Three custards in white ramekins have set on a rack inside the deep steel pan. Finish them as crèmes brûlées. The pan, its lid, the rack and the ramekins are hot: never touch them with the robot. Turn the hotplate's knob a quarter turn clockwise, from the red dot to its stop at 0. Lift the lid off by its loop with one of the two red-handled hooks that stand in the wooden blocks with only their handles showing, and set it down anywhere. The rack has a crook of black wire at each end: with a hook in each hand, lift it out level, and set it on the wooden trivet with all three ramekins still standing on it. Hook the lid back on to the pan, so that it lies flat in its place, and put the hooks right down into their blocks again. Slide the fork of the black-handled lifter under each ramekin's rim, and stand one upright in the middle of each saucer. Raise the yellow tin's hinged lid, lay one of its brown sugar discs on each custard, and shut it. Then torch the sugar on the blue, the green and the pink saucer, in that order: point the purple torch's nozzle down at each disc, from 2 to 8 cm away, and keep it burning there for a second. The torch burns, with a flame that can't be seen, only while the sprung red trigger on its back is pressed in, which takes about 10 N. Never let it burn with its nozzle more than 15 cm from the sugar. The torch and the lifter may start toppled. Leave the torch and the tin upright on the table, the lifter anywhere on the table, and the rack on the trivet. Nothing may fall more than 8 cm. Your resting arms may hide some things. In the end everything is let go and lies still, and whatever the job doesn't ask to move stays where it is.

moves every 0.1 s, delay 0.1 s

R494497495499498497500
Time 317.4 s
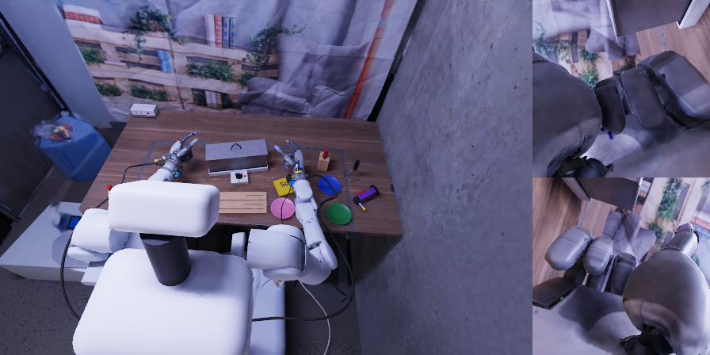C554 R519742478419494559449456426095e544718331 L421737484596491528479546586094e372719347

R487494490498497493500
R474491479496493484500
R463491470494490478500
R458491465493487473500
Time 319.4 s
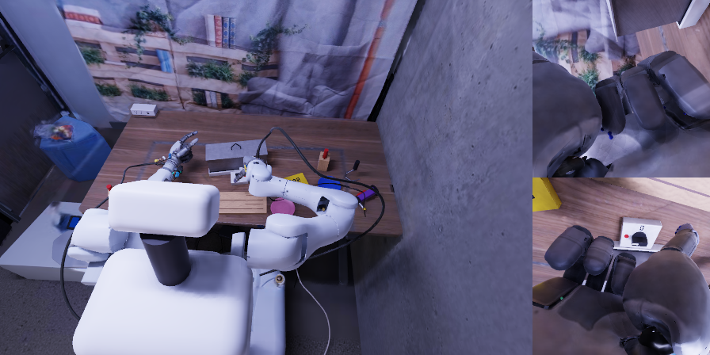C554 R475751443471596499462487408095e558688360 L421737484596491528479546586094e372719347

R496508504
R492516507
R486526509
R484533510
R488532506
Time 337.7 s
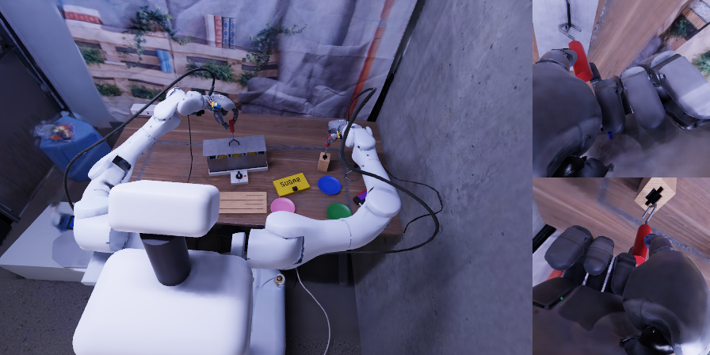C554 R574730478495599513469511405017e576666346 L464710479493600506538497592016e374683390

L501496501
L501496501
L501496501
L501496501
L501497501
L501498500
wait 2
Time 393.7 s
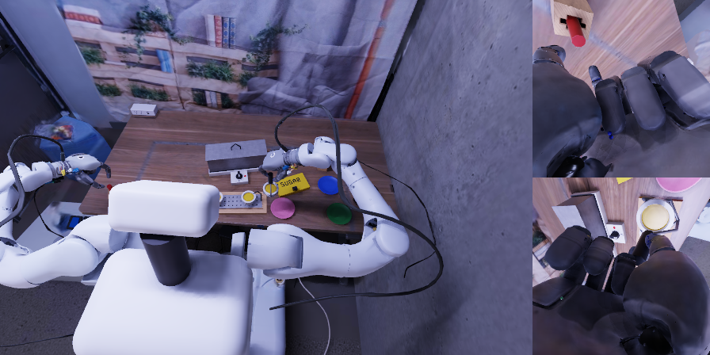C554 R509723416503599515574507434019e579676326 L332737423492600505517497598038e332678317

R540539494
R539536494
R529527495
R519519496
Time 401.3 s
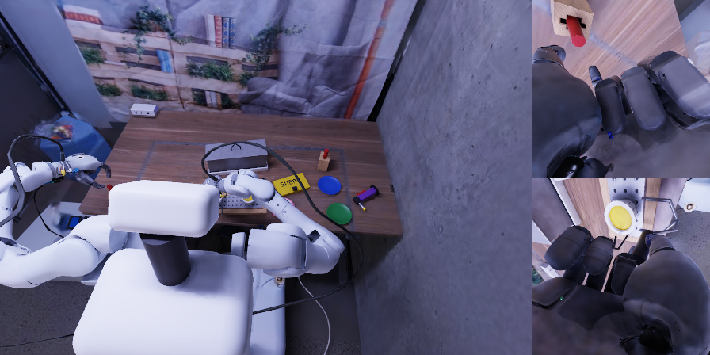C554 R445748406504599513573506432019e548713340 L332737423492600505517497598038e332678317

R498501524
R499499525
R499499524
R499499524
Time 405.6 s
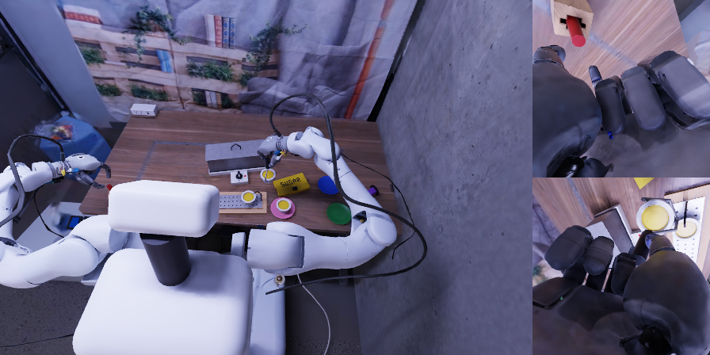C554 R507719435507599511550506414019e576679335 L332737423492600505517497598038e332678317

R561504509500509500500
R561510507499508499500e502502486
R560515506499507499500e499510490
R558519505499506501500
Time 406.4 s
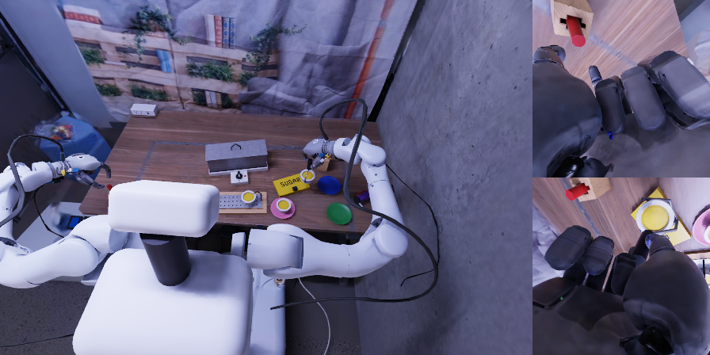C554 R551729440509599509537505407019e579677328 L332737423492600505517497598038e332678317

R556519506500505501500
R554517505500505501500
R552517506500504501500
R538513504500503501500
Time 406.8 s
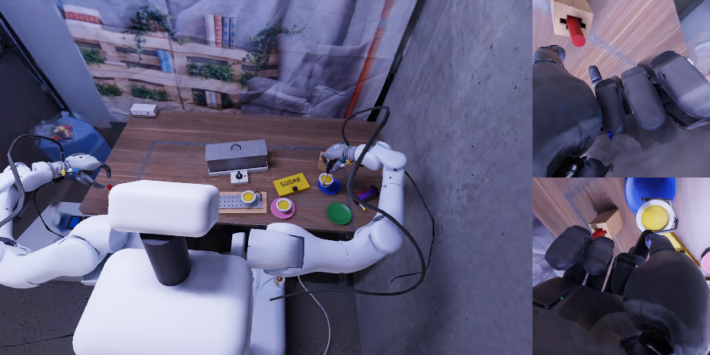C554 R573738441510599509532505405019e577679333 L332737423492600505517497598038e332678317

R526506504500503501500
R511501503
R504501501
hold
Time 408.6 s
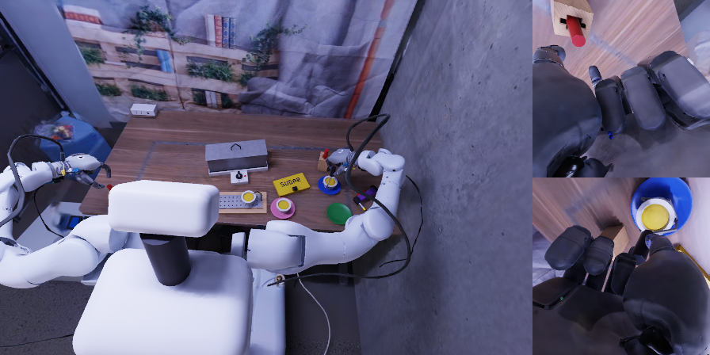C554 R578750447508599509529506405019e574681342 L332737423492600505517497598038e332678317

R499508495
R497503493
R493502484
R490502476
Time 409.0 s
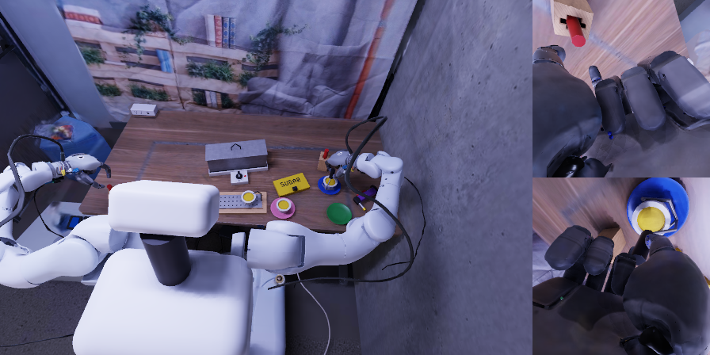C554 R577752445508599509529506404019e575681339 L332737423492600505517497598038e332678317

R486504469
R485505466
R488505471
R492505478
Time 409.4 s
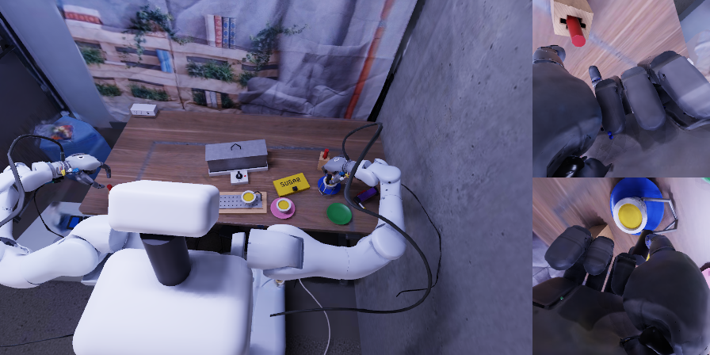C554 R572751436508599509529507404019e578680326 L332737423492600505517497598038e332678317

R496504488
R498502494
hold
hold
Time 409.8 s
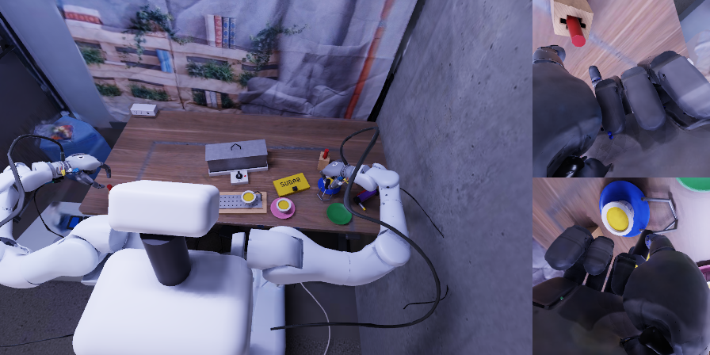C554 R571752431509599508529505404019e579679321 L332737423492600505517497598038e332678317

hold
hold
R498495498
R496490495
R486482483500498499500
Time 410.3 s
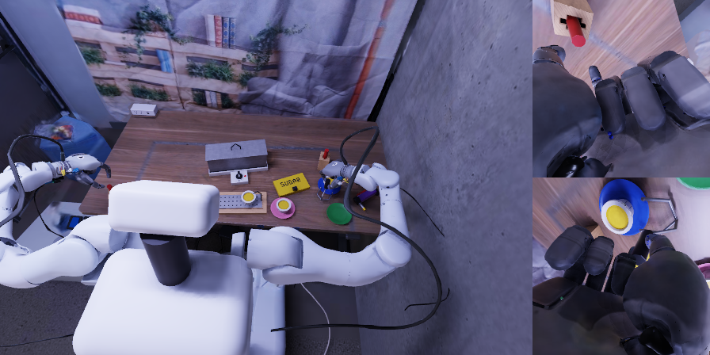C554 R570751431509599509529506404019e579678319 L332737423492600505517497598038e332678317

R477479471499496499500e500503470
R466481459499493499500e496515461
R460481455501493501500
R455480455501492500500
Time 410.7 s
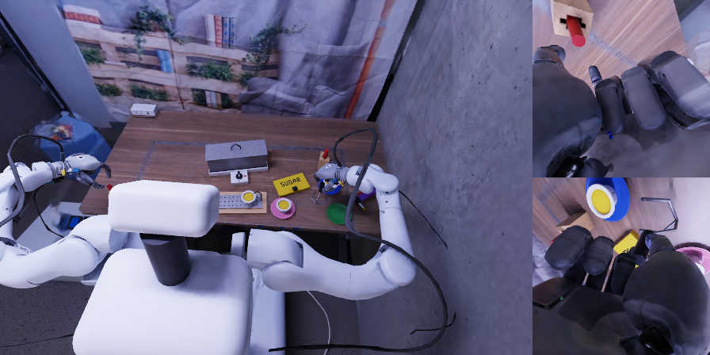C554 R559743420509599509535505406019e579679308 L332737423492600505517497598038e332678317

R453484456500491500500
R447490464500489500500
R442495471500488500500
R437499476500487500500
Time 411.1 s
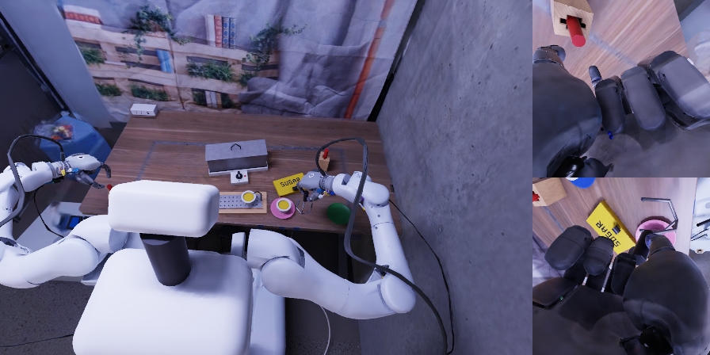C554 R539737405507599510547505412019e576682297 L332737423492600505517497598038e332678317

R435501478500487500500
R434503479499487500500
R435504481499486499500
R437509493500488499500
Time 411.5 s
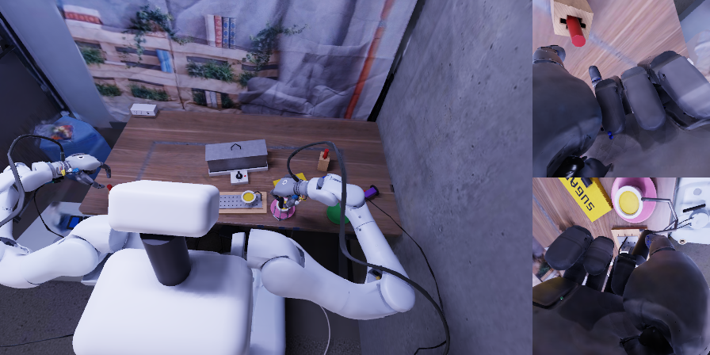C554 R514737397505599511561505421019e576682298 L332737423492600505517497598038e332678317

R439514503500490500500e503502541
R443520513499492500500e498513550
R445523521500493500500
R458518520500495500500
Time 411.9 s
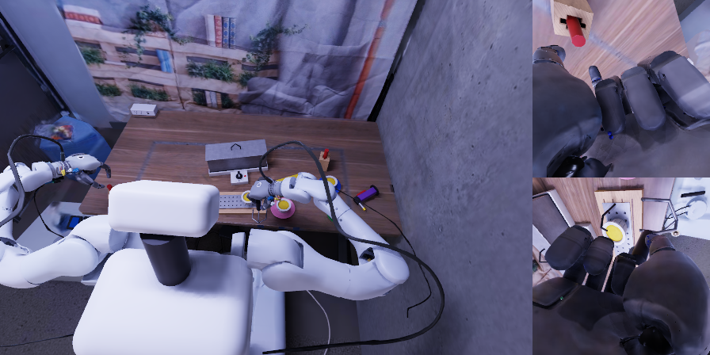C554 R492743399505599511570505429019e577684312 L332737423492600505517497598038e332678317

R467513515500496501500
R483505509
R494502503
hold
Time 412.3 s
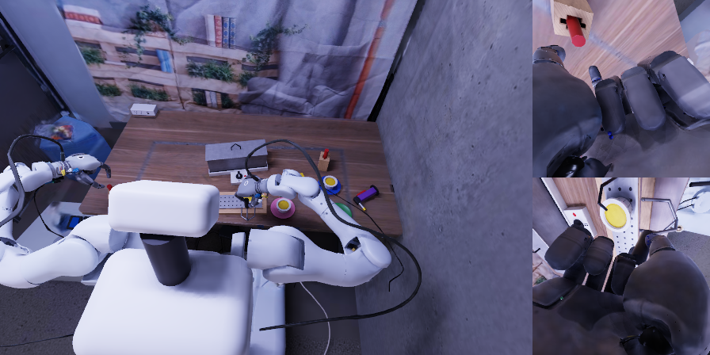C554 R482747404503599512573506432019e573692322 L332737423492600505517497598038e332678317

hold
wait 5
R500502506499499500500
R500503511499498501500
R500503519499498502500
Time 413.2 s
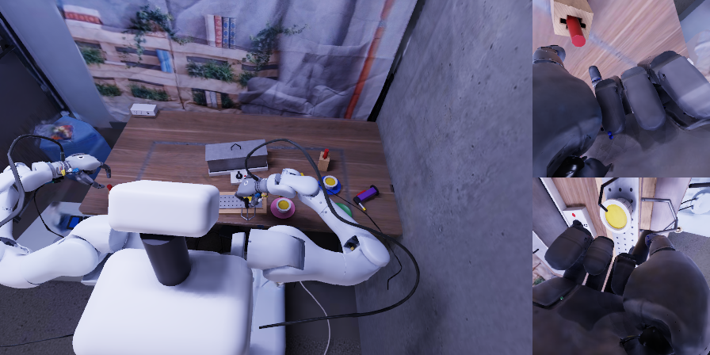C554 R482748405504599511574505433019e572693324 L332737423492600505517497598038e332678317

R500502523498498502500
R499500526
R499499526
R499499524
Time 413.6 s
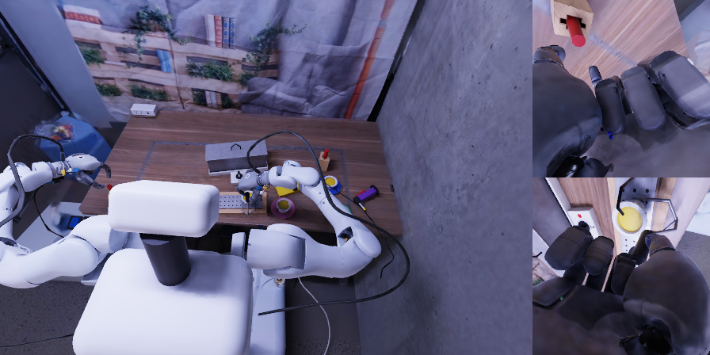C554 R482749414502600509575505434019e569695332 L332737423492600505517497598038e332678317

R500499524
R500499520
R499499516
R499496508
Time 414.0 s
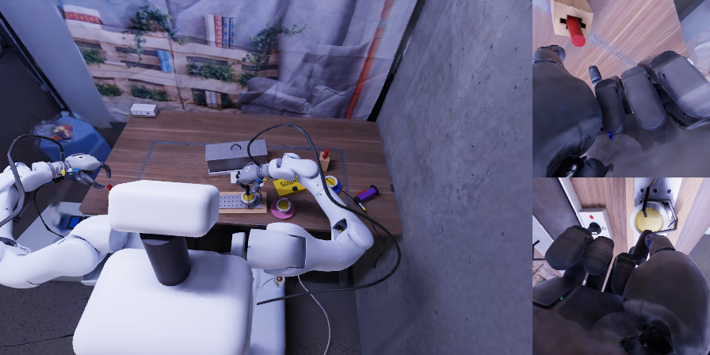C554 R482749422501600509575505434019e566697339 L332737423492600505517497598038e332678317

R500493503
R500488500
R500484500
R500485501
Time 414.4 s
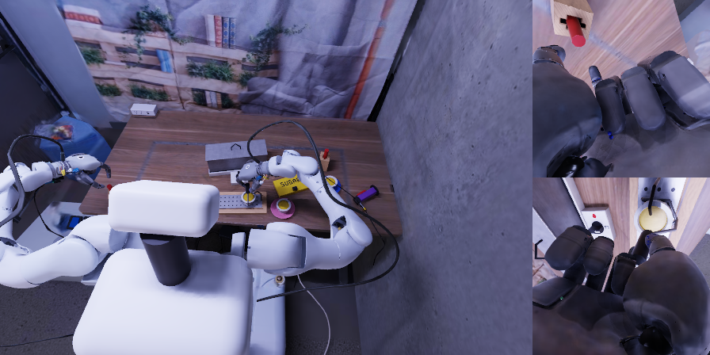C554 R482747423501600509575505434019e565696340 L332737423492600505517497598038e332678317

R500488502
R500493501
R499495501
R500497501
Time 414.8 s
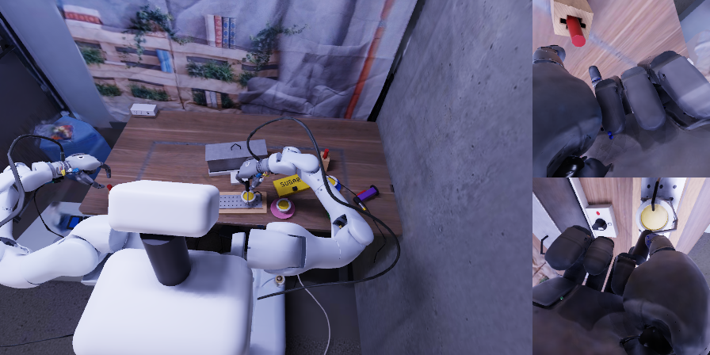C554 R482744423502600509575505434019e566695341 L332737423492600505517497598038e332678317

R499497501
R499497501
R500498500
R499498500
R499498500
R499498500
R499498500
R499498500
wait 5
R497499500
R494499500
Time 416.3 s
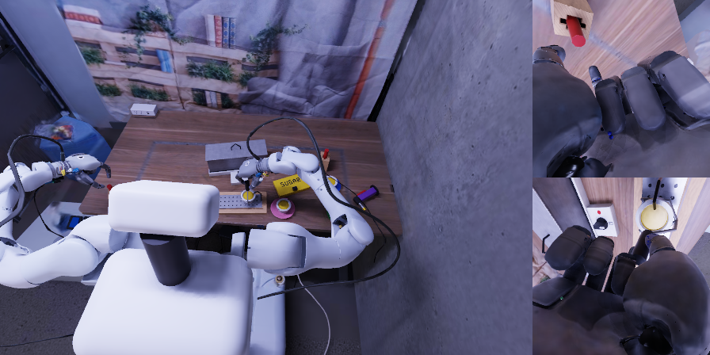C554 R482743423501600509575505434019e566695341 L332737423492600505517497598038e332678317

R489493499
R485487499
R486473500
R489464500
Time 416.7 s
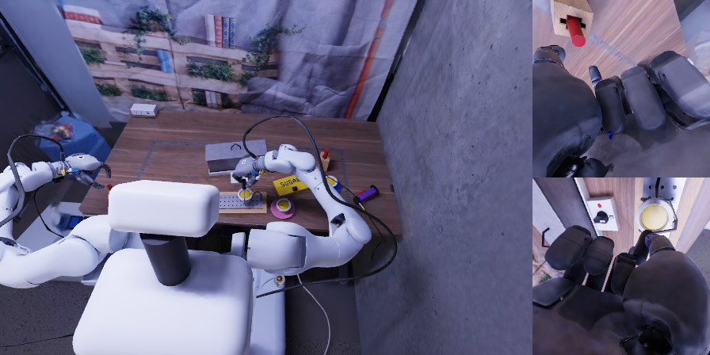C554 R478739423501600509575505434019e565695343 L332737423492600505517497598038e332678317

R495456501502502500500
R500452502502504500500
R516461500501506500500
R529471498501507500500
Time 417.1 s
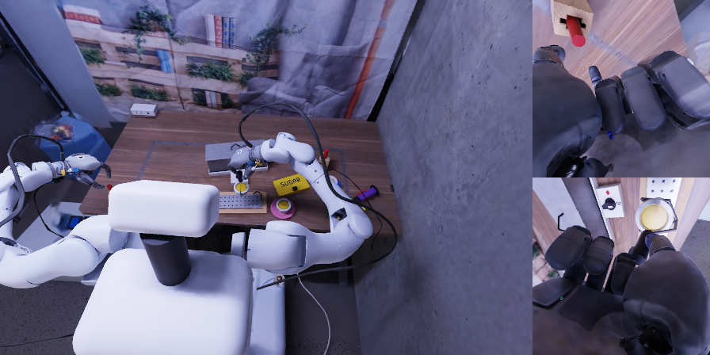C554 R476723422501600509572505431019e567691344 L332737423492600505517497598038e332678317

R546488495501509499500
R554498491501510499500
R559503490500511499500e525471449
R559503489499511499500e518477451
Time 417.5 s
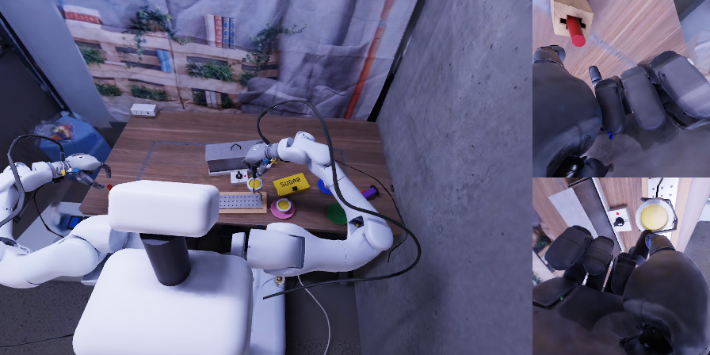C554 R493717420501599510563507423019e575683332 L332737423492600505517497598038e332678317

R560503488499511499500
R560504489499511499500
R560503489500511499500e496517463
R560502489500511500500e492523467
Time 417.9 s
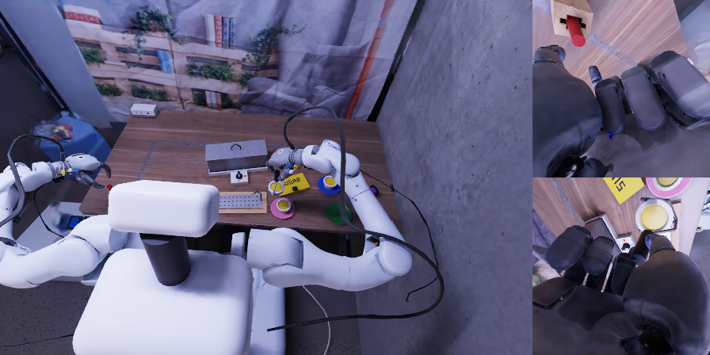C554 R515717416504599509553506415019e579679315 L332737423492600505517497598038e332678317

R560501491500512501500
R560501491500512500500
R559501490500511500500
R559501490500511500500
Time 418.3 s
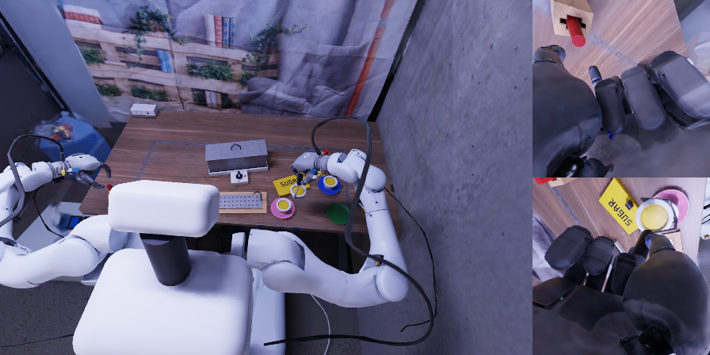C554 R538718412505599509540506408019e576686305 L332737423492600505517497598038e332678317

R559501490499511501500
R558502490499511501500
R555511490500510500500
R552519490500508500500e497502490
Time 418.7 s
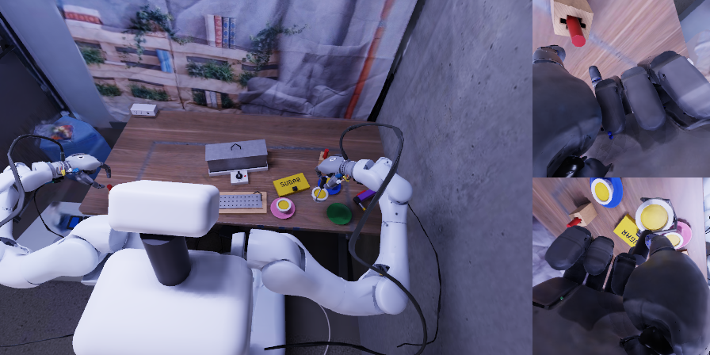C554 R560718408506599508527506404019e575688299 L332737423492600505517497598038e332678317

R547530491500506501500e497504494
R544537491499506500500
R540541491499505501500
R536538494500504501500
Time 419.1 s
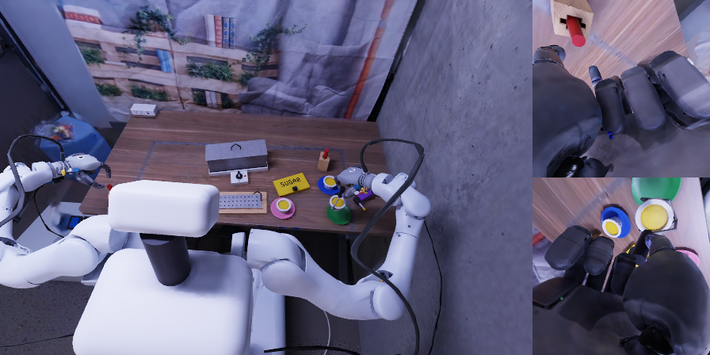C554 R578730404508599508519506402019e573690297 L332737423492600505517497598038e332678317

R527528496500504501500
R517518498
R508508500e503494500
R503503500e504493498
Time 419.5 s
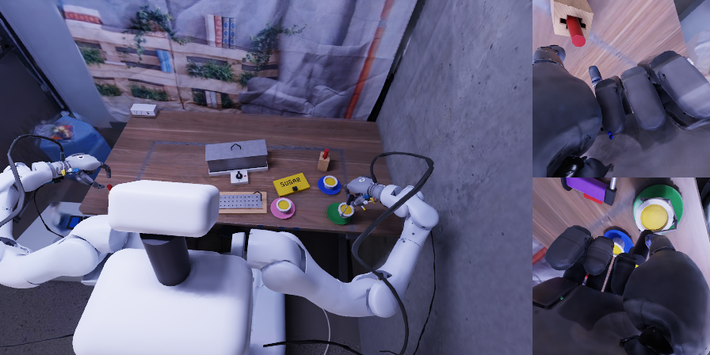C554 R588740403507599508515507401019e572693300 L332737423492600505517497598038e332678317

R501502498
R500503497
R500503498
R500502499
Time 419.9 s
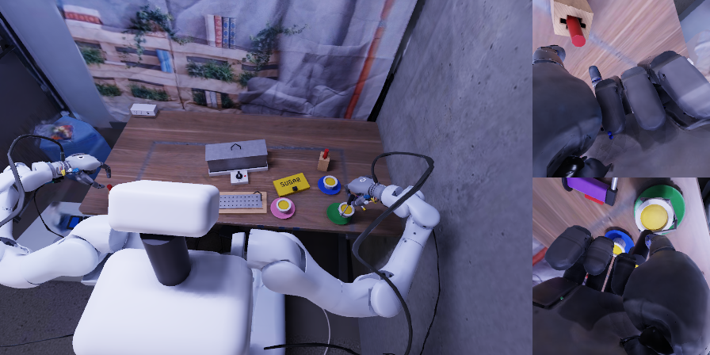C554 R588740403507599508515507401019e572692299 L332737423492600505517497598038e332678317

R500502499
R500502499
R500502499
R500502499
R500502499
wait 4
R496506504
R492512509
R489516512
R489516513e499502503
R492516508e501498500
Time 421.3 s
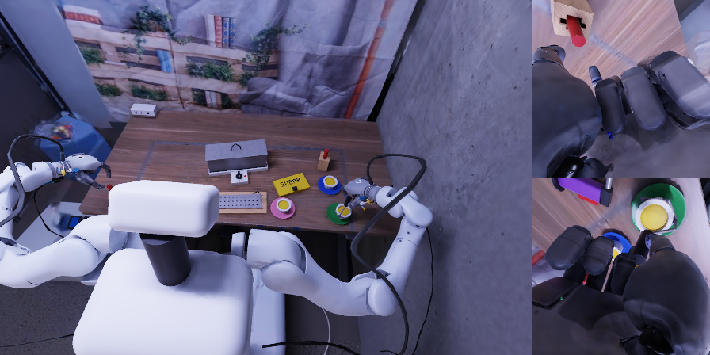C554 R586746405507600507515506401019e571694300 L332737423492600505517497598038e332678317

R496516502
R499515499
R499511500
R497505498
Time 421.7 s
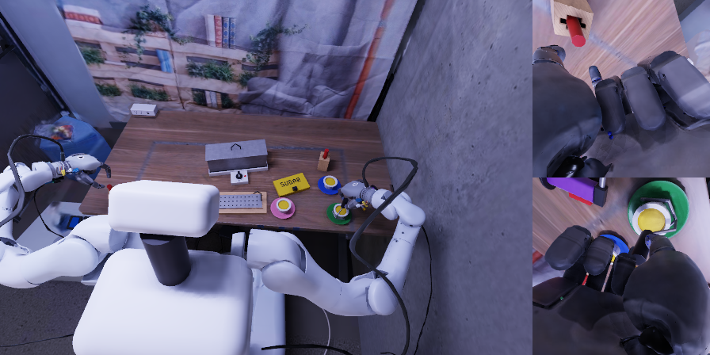C554 R585752406507599507515506401019e571694300 L332737423492600505517497598038e332678317

R494501495e502493490
R489499488e500493480
R485499480
R481500475
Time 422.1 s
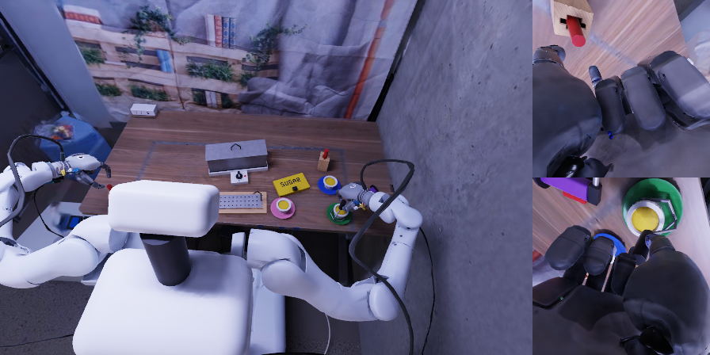C554 R582753403507599507515506401019e570694295 L332737423492600505517497598038e332678317

R480499474
R484498479
R488498484
R495498492
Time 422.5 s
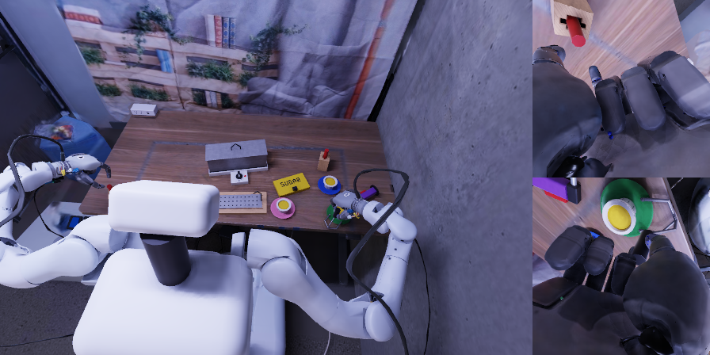C554 R575753395507600507515506401019e566696286 L332737423492600505517497598038e332678317

R498499497
hold
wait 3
R499492500
R497486500
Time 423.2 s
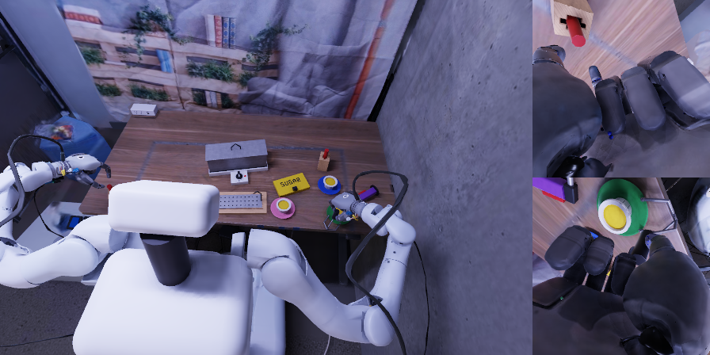C554 R574752393507600507515506401019e566696284 L332737423492600505517497598038e332678317

R490475509500498500500
R485467518500496500500
R477476535500494499500
R473490546500492499500
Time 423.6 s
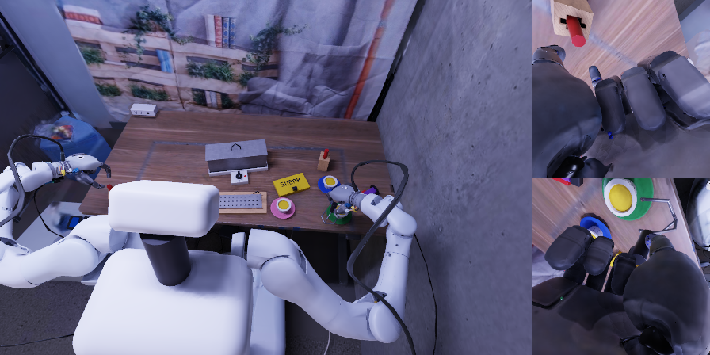C554 R570743398506600507518506402019e569692287 L332737423492600505517497598038e332678317

R472514542500492500500
R479531535500494500500
R486538519499497501500
R491533511
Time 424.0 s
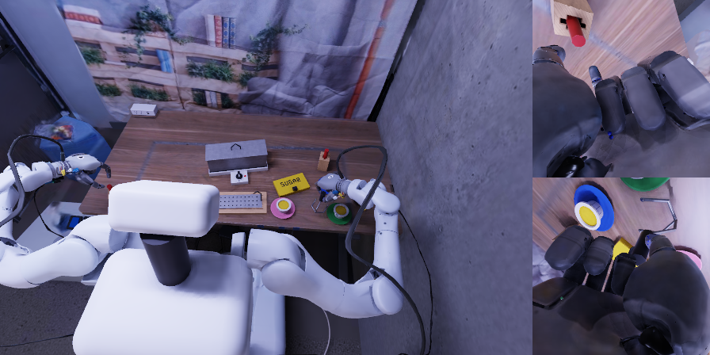C554 R561749413507599508526506404019e573691299 L332737423492600505517497598038e332678317

R496521505
R497511502
R499503502500499500527
R500502501500499500527
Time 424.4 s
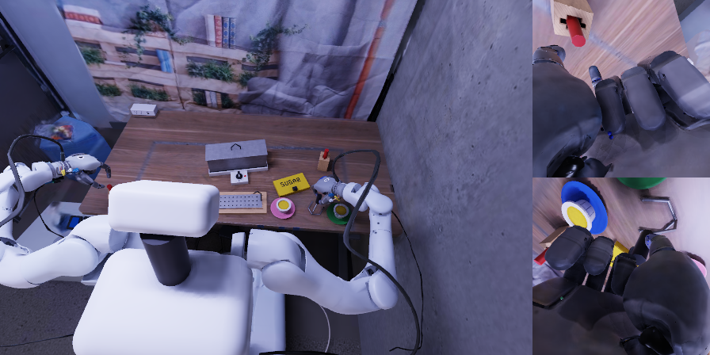C554 R559756414506600508527506404022e572694302 L332737423492600505517497598038e332678317

R500500501500500500515
hold
hold
hold
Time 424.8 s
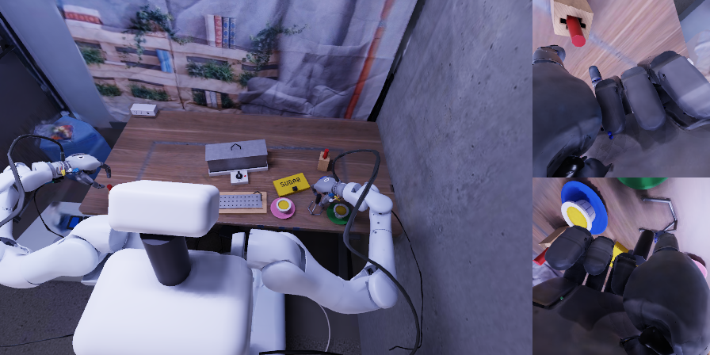C554 R559757415506600508527506404040e572694302 L332737423492600505517497598038e332678317

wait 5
R500495499
R499489499
R500475499501504500500
R500464498501508501500
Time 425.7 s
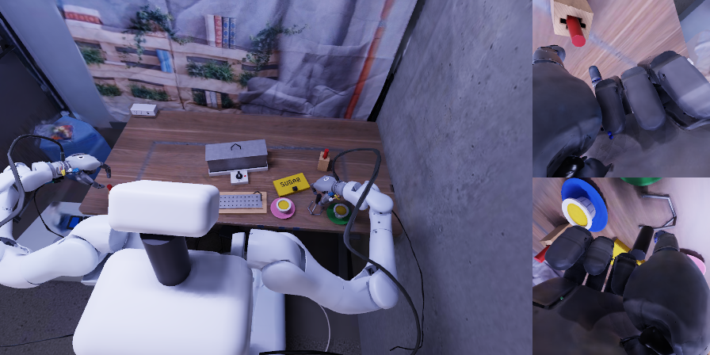C554 R559753415505600507526506404040e571694301 L332737423492600505517497598038e332678317

R496465503502519502500
R492472508503527503500
R480484512504531505500
R475493518504533506500
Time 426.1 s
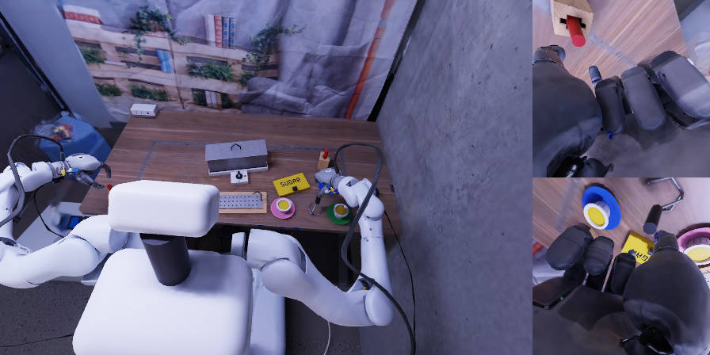C554 R558742417505600509495509400040e566699294 L332737423492600505517497598038e332678317

R467498520504533507500
R464497523504532507500
R461497525505532508496
R459498526505532508500
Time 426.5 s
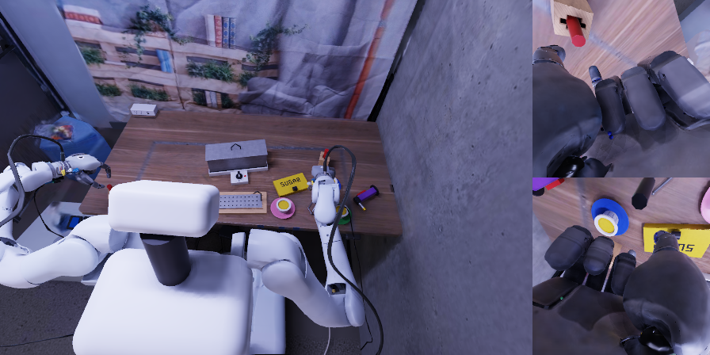C554 R552741425504599511446512417040e552713298 L332737423492600505517497598038e332678317

R457507526504530508500e455529561
R458515528504529508500e438526560
R465533525503526507500
R468547522502524507500
